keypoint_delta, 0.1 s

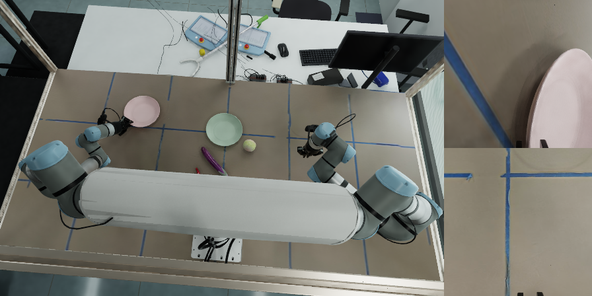R 464 1436 539, 0 100 0, 100 0 -8, 17. L -553 1613 814, 40 71 58, 41 -71 58, 22. Camera 1645, 1 93 37, 100 -1 0

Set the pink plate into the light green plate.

R500500500496500500504500500 L502504502492515487510485512
